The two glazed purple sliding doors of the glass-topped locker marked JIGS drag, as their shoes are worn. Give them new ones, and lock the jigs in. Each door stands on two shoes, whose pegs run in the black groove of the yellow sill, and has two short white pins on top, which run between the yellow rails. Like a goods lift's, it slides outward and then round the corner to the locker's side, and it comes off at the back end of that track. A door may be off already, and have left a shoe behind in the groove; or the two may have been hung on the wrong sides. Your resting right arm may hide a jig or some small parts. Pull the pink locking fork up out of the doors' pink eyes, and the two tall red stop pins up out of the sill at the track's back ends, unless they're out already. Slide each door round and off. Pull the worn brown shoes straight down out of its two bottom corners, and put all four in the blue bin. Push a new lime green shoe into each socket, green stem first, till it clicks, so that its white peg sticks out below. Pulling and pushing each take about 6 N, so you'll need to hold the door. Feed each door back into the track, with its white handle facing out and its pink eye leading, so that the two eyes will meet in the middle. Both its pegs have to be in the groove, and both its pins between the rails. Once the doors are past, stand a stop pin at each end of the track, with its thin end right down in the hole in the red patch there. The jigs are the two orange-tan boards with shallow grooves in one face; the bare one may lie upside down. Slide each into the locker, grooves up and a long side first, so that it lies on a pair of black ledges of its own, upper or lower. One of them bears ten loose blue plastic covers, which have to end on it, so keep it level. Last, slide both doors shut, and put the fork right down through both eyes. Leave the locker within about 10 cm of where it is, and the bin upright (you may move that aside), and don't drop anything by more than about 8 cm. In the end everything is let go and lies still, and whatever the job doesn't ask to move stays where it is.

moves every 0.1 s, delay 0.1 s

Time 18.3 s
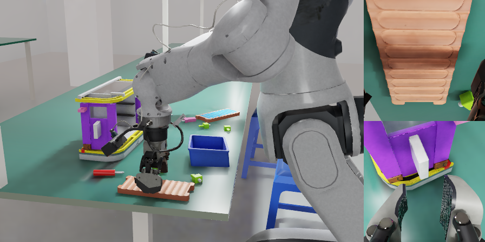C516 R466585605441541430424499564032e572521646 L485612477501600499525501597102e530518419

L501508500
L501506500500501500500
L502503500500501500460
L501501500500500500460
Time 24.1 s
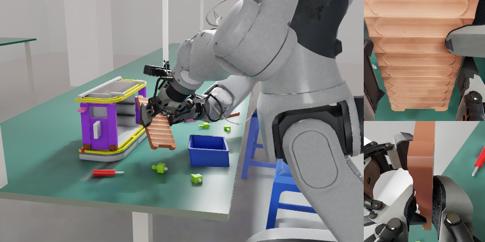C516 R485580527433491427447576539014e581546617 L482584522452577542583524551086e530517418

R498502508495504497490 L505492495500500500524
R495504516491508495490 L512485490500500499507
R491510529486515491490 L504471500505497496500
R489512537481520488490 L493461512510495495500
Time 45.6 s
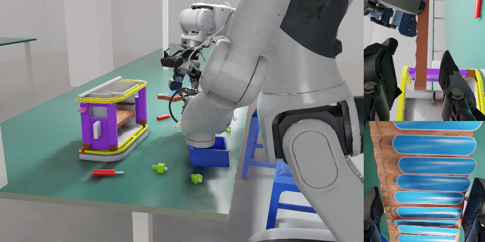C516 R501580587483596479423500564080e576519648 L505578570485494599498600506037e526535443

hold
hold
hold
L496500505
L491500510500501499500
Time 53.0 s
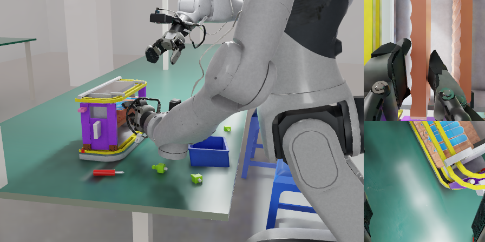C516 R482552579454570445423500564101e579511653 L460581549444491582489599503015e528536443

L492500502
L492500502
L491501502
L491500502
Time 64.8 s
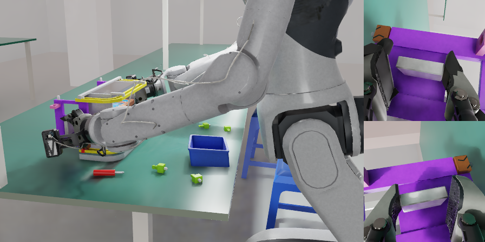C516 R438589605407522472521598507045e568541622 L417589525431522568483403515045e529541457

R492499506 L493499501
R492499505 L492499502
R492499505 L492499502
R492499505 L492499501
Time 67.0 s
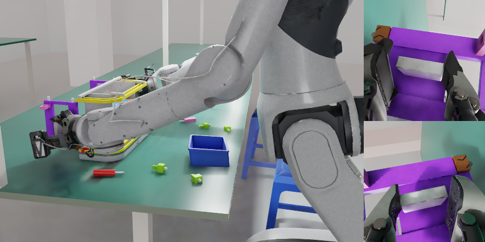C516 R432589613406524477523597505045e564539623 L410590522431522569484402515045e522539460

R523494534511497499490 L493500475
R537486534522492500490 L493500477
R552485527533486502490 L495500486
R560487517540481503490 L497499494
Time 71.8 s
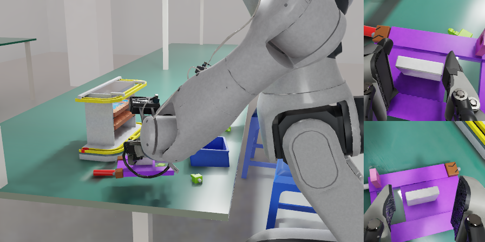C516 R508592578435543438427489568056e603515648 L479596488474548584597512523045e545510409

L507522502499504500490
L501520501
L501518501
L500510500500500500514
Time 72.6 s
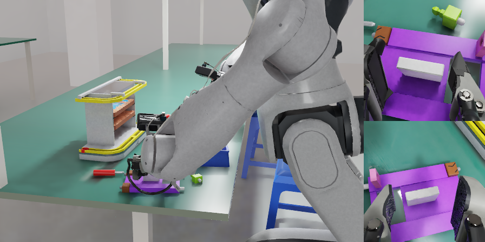C516 R508592578435543438427489568056e603515649 L481604489477549584597512520057e544515412

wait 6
R503500511 L502490496
R506500521 L503479493
R507502526 L507472506500503501500
R507503525 L512470522500506501500
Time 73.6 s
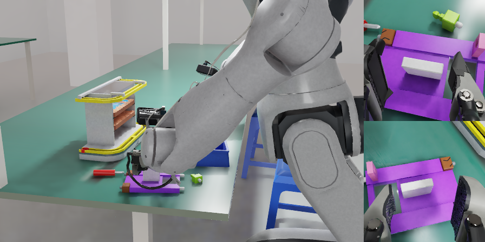C516 R510592584435543437428489568056e603512650 L482598488478549584598512518057e544513411

R504502515 L516480546501509500500
R502502507 L517493561500510500500
L518497570501511501500
L517497570502511501500
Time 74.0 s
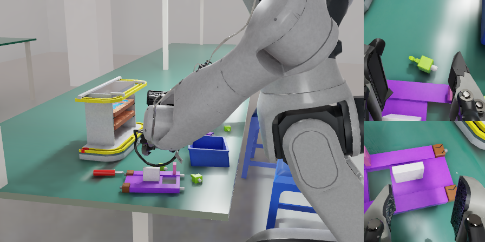C516 R511592587435543438428489568056e603510651 L489594510490550586599512505057e543516414

L516497569502511501500
L516497570502511501500
L516497570502511501500
L516498568501510500500
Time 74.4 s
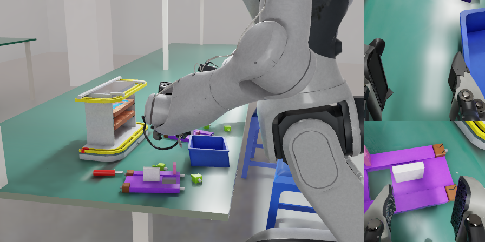C516 R511592587435543438428489568056e603510651 L496594537503549587599513489057e539529427

L516498568501510500500
L517498569501511501500
L516499564501510501500
L514498559501509501500
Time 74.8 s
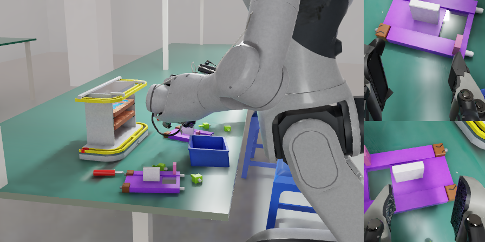C516 R511592587435543438428489568056e603510651 L503594564516549586596513475057e532538445

L510499542501507500500
L507499530501505500500e483500523
L503501513e488498510
L501500505
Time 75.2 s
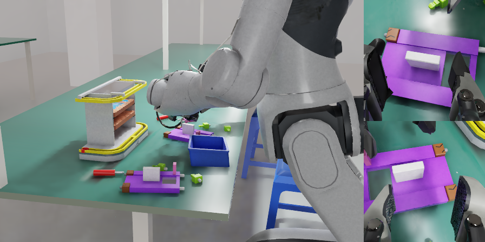C516 R511592587435543438427489568056e603510651 L507594577522548585594514468057e528540456

hold
hold
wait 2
L501507503
L501514505
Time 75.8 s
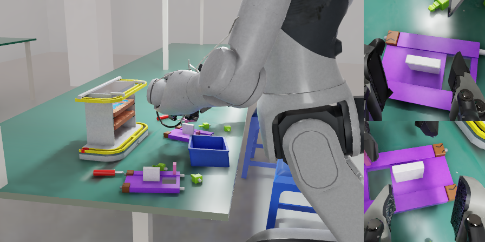C516 R511592587435543438427489568057e603510651 L507595578522548585594514468057e527540457

L501512503
L501510503
L501510504
L502511504e493498505
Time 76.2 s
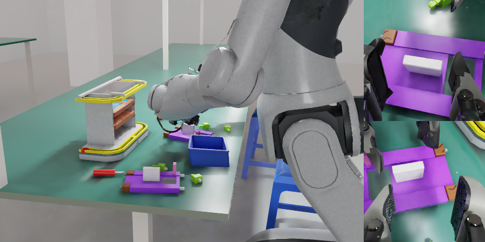C516 R511592587435543438427489568057e603510651 L507599579522548585594514468057e526541460

L500508503e492497504
L500505501
L500505501
L501506503
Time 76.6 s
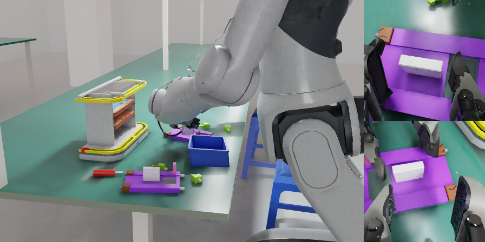C516 R511592587435543438427489568057e603510651 L507602580522548585594514468057e524540461

L501507503
L501507502
L500504501499500501460
L500502500499500500460
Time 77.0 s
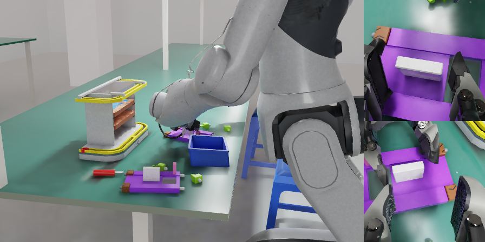C516 R511592587435543438427489568057e603510651 L508605581522549585594514468046e524540463

L500499501500500500460
L500500500500500500460
L500500500500500500460
L500500500500500500460
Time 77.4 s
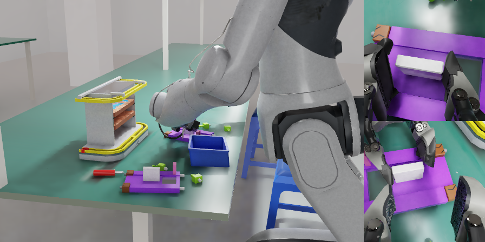C516 R511592587435543438427489568057e603510651 L508604581522549585594514468045e524540463

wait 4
L500488500
L500477500
L491472497503504510490
L483475493506508520490
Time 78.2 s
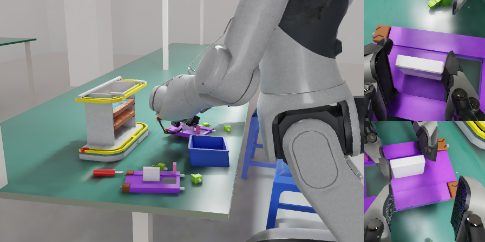C516 R511592587435543438427489568057e603510651 L507598580521549584592519466045e523539459

L477482487507515532490
L478486483508520538490
L484485477507524539490
L490481474504526538490
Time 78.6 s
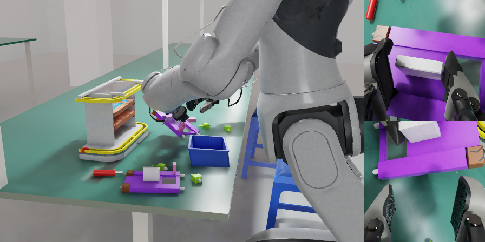C516 R511592587435543438427489568057e603510651 L499592574518550585559564450045e514531452

R498495495494500498479 L496479469501528536490
R496489489489499496479 L499478466499529534490
R491479482482499493486 L499477464496527530490
R488472477476498491500 L499475464495525526490
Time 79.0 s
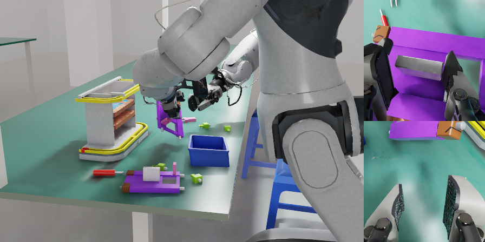C516 R510588583439537430426506568037e602512651 L499584560525561575499577437045e505519442

R486471476475498491500 L498478472495518519490
R486473477476498491500 L498484480496512513490
R489479482482499494500 L500492491498506506490
R492486488488499497500 L499497497
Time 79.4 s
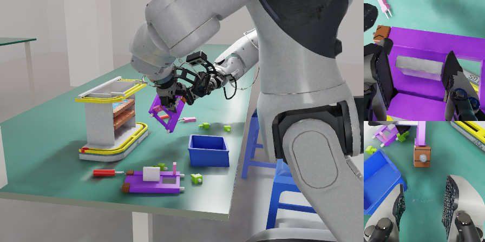C516 R506577574445518419427538558037e600516649 L498578551525570567472571435045e501510437

R497494494494499498500
R498499498
hold
hold
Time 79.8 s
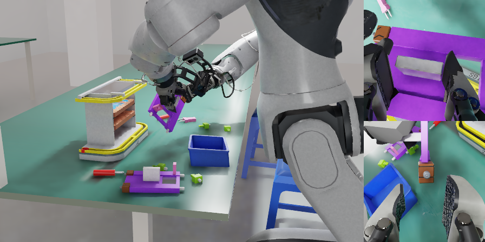C516 R505576573445516418428541556037e598519647 L498578551525571566472571435045e501509437

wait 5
R497502494
R494504489
R492504486
R492504487
R492503487499501501500
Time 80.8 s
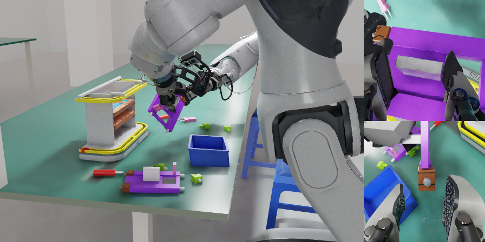C516 R502577568446516418428541556037e597522645 L498578551525571566472571435045e501509437

R492504487
R496502492500501500463
R498500497500500500463
R500499500500500500476
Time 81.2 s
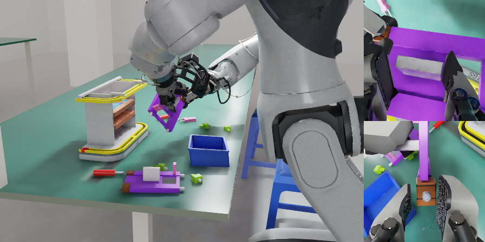C516 R501579565445516418428541556017e596525643 L498578551525570566472571435045e501509437

R500500500500500500483
R500500500500500500483
R500499500500500500483
R502496504
R504494509
R504493512
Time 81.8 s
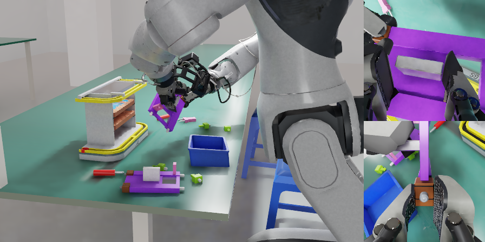C516 R502577567445516418428541556017e597523645 L498577551525570567472571436045e501509437

R503493512
R503493510
R503493510
R502496506
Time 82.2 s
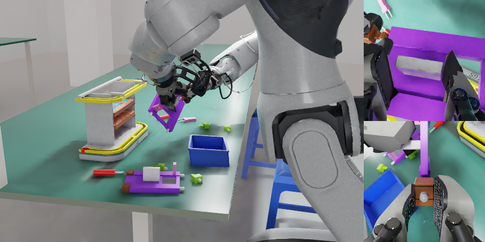C516 R503575570445516418428541556017e598520646 L498578551525570566472571435045e501509437

R501498503
hold
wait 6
R505498505501499500490 L499496494500503500490
R511495510503499500490 L497492487500507500490
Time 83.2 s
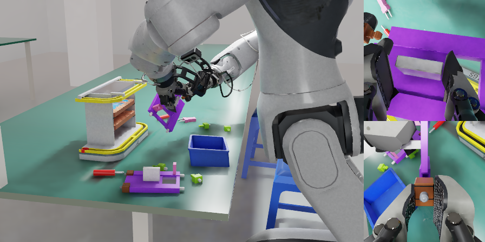C516 R504574571445516418428540556017e598519648 L498577550527570566471571436045e500508436

R515505487511495501490 L492484476500512501490
R517515461518491502490 L490479469500515501490
R518516441519488503490 L487478467500516501490
R516515437520488503490 L488480468500515501490
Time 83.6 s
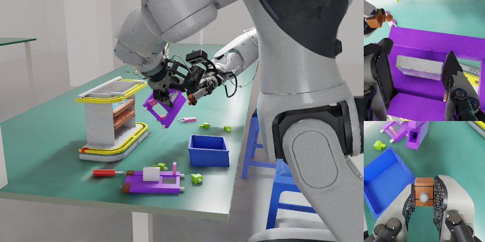C516 R510580561453535419421525556017e598519647 L496570538540570559458571444045e499502433

R515515436519488503490 L490485477500511501490
R514515435519488503490 L493489485500507500490
R512518439517489503490 L497494493500503500490
R510518442514490503490e484538461 L498497498
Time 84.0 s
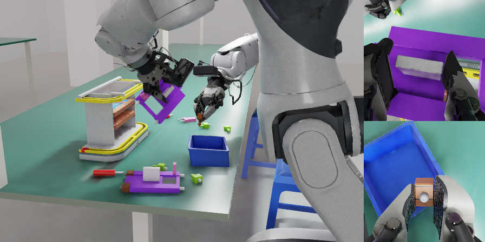C516 R516589537465557426412506547017e593531638 L493566531546571554452571448045e499498431

R506523457510494502490e489530465
R503526468505497501490 L501499501
R501527482502498500490
R498524490
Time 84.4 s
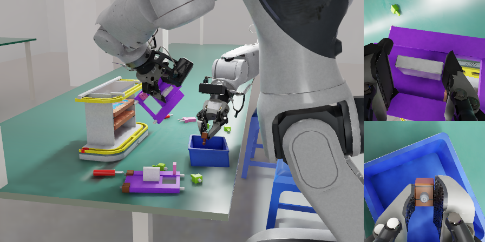C516 R518599524468564430409500541017e589540627 L493566531546571554452571448045e499498431

R498514497501500500519
R500505499501500500519
R500500499500500500516
hold
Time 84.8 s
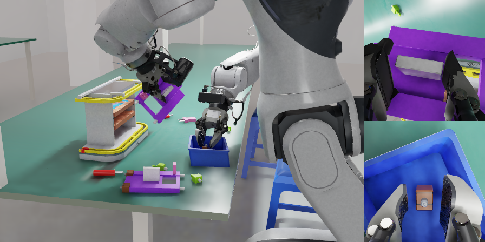C516 R517603523468564430409500541034e588541625 L493565531546571554452571448045e499498431

hold
hold
hold
hold
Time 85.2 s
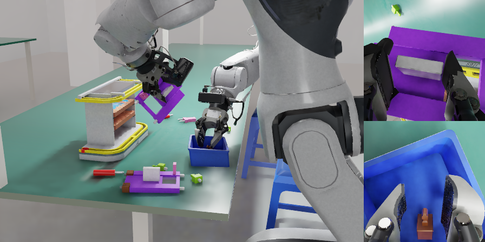C516 R517602523468564430409500541035e588541626 L493565531546571554452571448045e499498431

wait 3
R501489503
R502478505
R503472524501505499507
R506473541502510498507
R509489559504514497500
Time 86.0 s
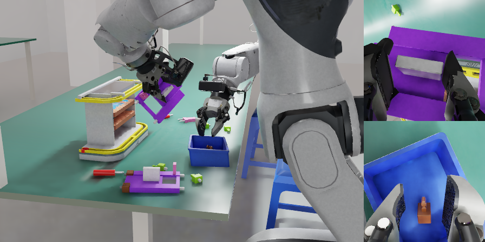C516 R518592531464565433412501548040e593536632 L493565531546571554452571448045e499498431

R510504567504518496500
R511512572505519496500
R512512572505519495500
R512511573505519495500
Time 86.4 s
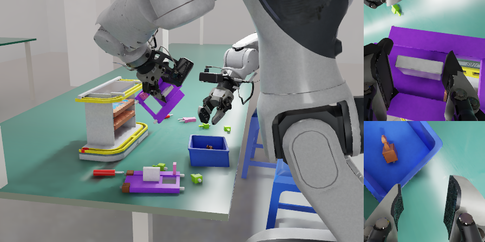C516 R521594558451570448429503570041e603522644 L493565531546571554452571448045e499498431

R511511572505519495500e518459520
R511512572505518495500e513460517
R511511571505519495500
R511513566505517495500
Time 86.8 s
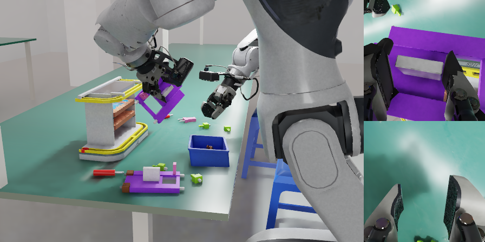C516 R524598586443575467452503588041e608507651 L493565531546571554452571448045e499498431

R509514559505515496500
R504517539504509497500
R501519519502504499500
R499511505
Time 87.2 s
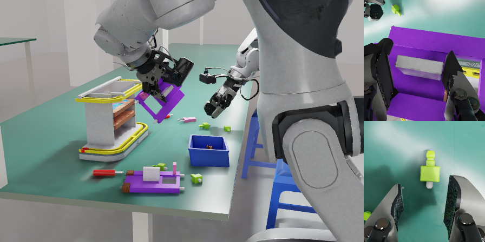C516 R526604603442579479465500594041e608501653 L493565531546571554452571448045e499498431

R499504501
hold
hold
hold
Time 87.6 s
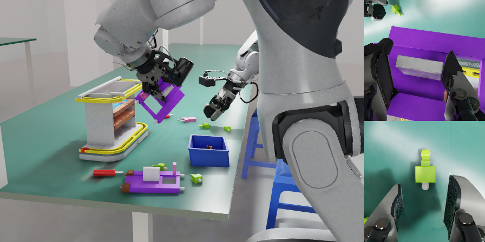C516 R525605603442579479466500594041e608503652 L493565531546571554452571448045e499498431

hold
R500504500
R499507500
R498508499500501499500
R498505499
R498504499
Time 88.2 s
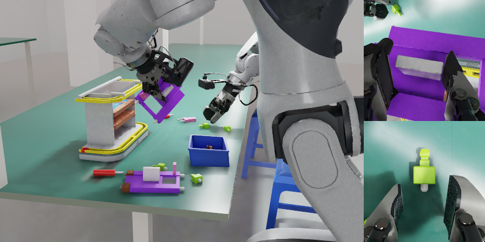C516 R525608603442579479467500594041e609505651 L493565531546571554452571448045e499498431

R499506500
R499508499500501500500
R499505499
R499502499500501500460
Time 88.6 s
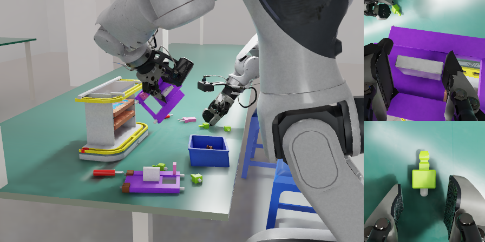C516 R524610603442579480467500594041e609507650 L493565531546571554452571448045e499498431

R499500500500500500460
R500500500500500500471
R501500501500500500481
R501500501500500500481
